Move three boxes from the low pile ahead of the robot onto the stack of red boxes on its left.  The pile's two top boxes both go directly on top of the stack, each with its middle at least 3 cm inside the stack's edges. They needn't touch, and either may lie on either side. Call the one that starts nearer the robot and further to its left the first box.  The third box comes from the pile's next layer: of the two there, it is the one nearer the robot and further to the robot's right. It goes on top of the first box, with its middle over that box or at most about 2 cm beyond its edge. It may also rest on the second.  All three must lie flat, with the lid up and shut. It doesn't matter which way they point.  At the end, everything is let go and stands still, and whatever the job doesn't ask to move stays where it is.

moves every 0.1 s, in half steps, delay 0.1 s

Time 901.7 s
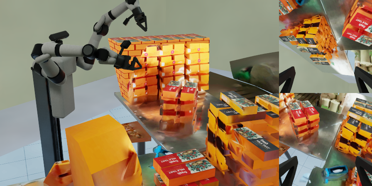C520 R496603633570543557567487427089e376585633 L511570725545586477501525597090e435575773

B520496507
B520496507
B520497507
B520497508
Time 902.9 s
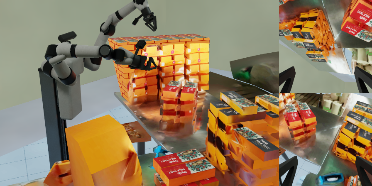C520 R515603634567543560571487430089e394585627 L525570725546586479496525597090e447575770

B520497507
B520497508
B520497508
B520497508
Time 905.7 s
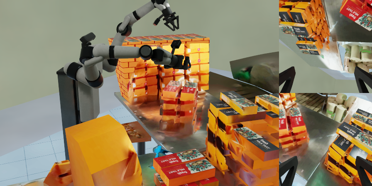C520 R558603637560543568578487439089e439585617 L558570730548586484485525596090e475575765

B520498507
B520498508
B520498508
B520498508
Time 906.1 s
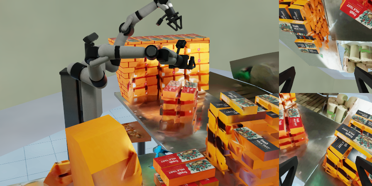C520 R564603638558543569579487440089e446585616 L563570731548586485483525595090e479575765

B520498507
B520498507
B520498507
B520498507
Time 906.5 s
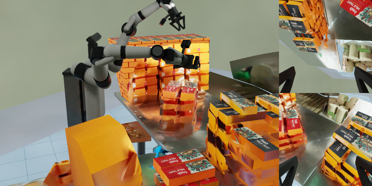C520 R571603639557543569580487442089e452585615 L567570732548586486482525595090e483575764

B520498508
B520498508
B520498508
B520498508
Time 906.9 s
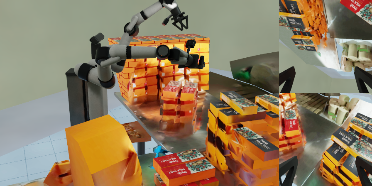C520 R577603641556543570581487443089e459585614 L572570733548586487480525595090e487575764

B520498507
B520498507
B520498507
B520498507
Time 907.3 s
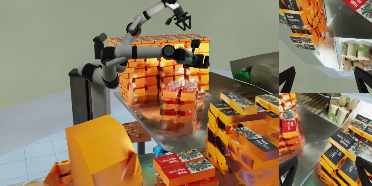C520 R582603642555543571582487444089e465585614 L576570734549586488479525594090e491575764

B520498507
B520498507
B520497508
B520497508
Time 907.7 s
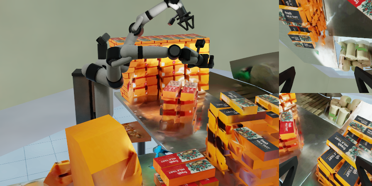C520 R589603643554543572583487446089e472585613 L581570735549586488477525594090e496575764

B520497508
B515498505
B510499502
B505500501
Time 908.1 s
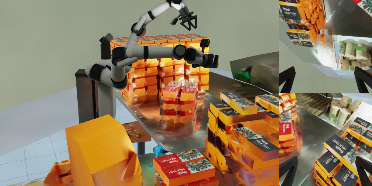C520 R594603644553543573584487447089e477585613 L585570736549586489476525594090e499575763

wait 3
R500496492e500498500
R501496468498506500500e494498496
R499494432496514500500e486496491
R495490394496522498500e475496487
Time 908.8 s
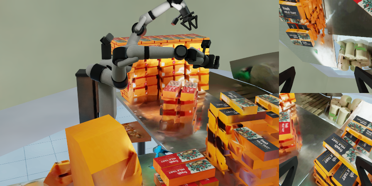C520 R594605641554545571583488445089e477585612 L585570736549586489476525594090e499575763

R488484364496530496500e465500479
R480492345496534498500e461502476
R469498333498536500500e459506476
R459514323498540502500e457510474
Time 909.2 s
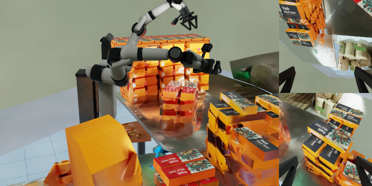C520 R590606610568547556569487428089e470586608 L585570737549586489476525594090e499575764

R447534326500540506500e457516474
R440554338504538510500e459522474
R436572354506534512500e465528475
R435594378507530516500e469532477
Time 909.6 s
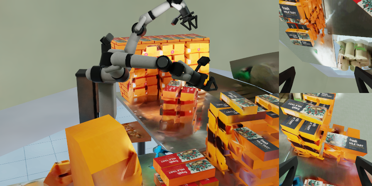C520 R578619577576553538548494413089e463590603 L585570737549586489476525594090e499575764

R436614406507526520500e475534481
R443626436509520522500e483534483
R451628466507514524500e491536486
R457632488505510526500e498534490
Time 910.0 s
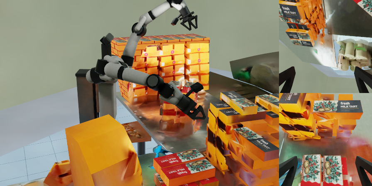C520 R564647562570565530534507406089e459597600 L585570736549586489476525594090e499575764

R469624513505504526500e506532494
R475614529503498524500e512530497
R475608533499494524500e516524501
R478600537497492524500e520520503
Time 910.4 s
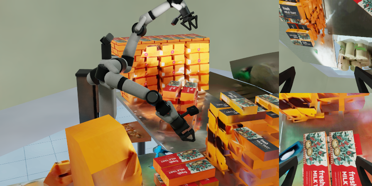C520 R555674567556577532532516406089e460603599 L585570736549586489476525594090e499575763

R488576541495490520500e522516505
R498550538493488514500e520510505
R497536526493490512500e516506505
R493530516495494512500e512504503
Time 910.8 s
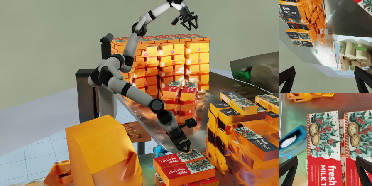C520 R552688575542584534536518409089e463606599 L585570736549586489476525594090e499575763

R496518508496496506500e508502502
Re504498502
R502498492
R504496494
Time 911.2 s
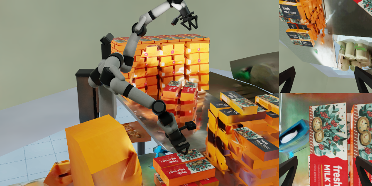C520 R551691577539586534537519409089e464607600 L585570736549586489476525594090e499575763

R504498496
R502498496
R502498496
R502496496
R502498498
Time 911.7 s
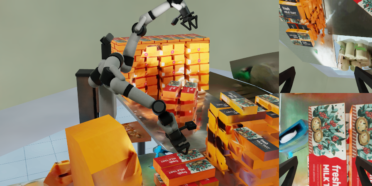C520 R551691576539586533537518409089e464607600 L585570736549586489476525594090e499575763

hold
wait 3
R498516502
R496530504
R492536506500498502500
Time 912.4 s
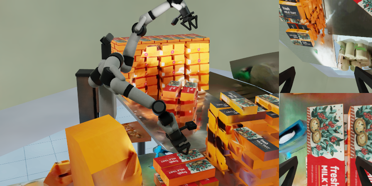C520 R552692576540586532538516409089e465607600 L585570736549586489476525594090e499575763

R490534508
R494524506
R496518502
R496514502
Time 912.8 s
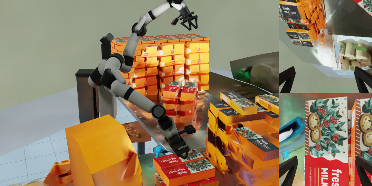C520 R551697577539586532538517409089e465609600 L585570736549586489476525594090e499575763

R496514504502498500500
R496516504
R496514504
R494512504
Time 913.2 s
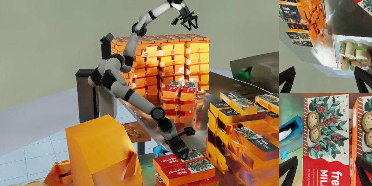C520 R551700577539586533539517410089e466610600 L585570736549586489476525594090e499575763

R496510504
R496508502
R496506502
hold
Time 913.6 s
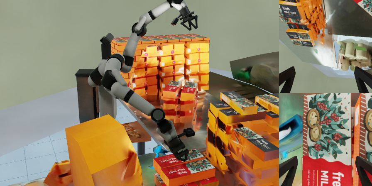C520 R550701577539586533539517410089e466611600 L585570736549586489476525594090e499575763

hold
hold
hold
hold
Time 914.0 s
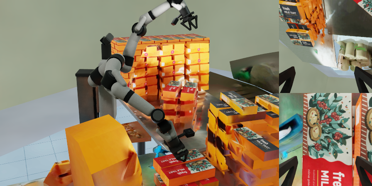C520 R550701578539586533539518410089e466611600 L585570736549586489476525594090e499575763

hold
R500504500
R498512500
R498522502
R500528502
R500518502
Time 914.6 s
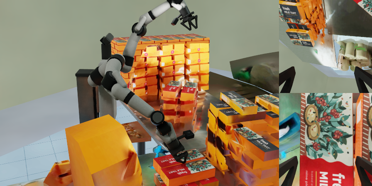C520 R550705578539586534539518410089e466612599 L585570736549586489476525594090e499575763

R494508508
R491502512
R493500514
R493504516488500497500
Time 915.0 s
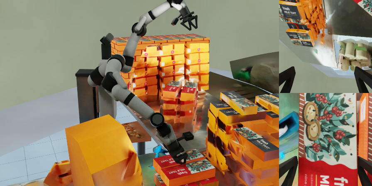C520 R549707579539586533539517409089e466613599 L585570736549586489476525594090e499575763

R495506516476500491500
R497508512480498491500
R498508506488500493500
R498504502492500496500
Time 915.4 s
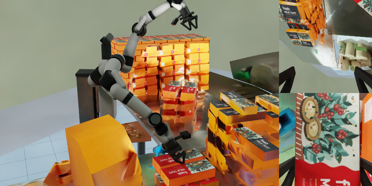C520 R550709581545587520539501408089e464611599 L585570736549586489476525594090e499575763

R494502502
R496498500
R496498500
R496498500
R496498500
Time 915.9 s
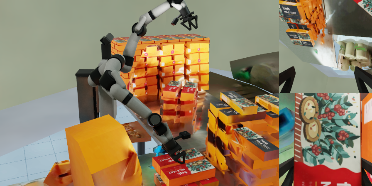C520 R549709581545587519539500408089e464611599 L585570736549586489476525594090e499575763

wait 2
R500508500
R500520500
R500518500500500500460
R502508500502500500460
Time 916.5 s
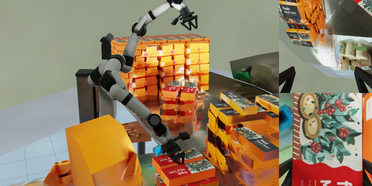C520 R548711580544588519539500408088e464611599 L585570736549586489476525594090e499575763

R504502502502500500460
R504502502502500500460
R502504502500500500460
R502496502
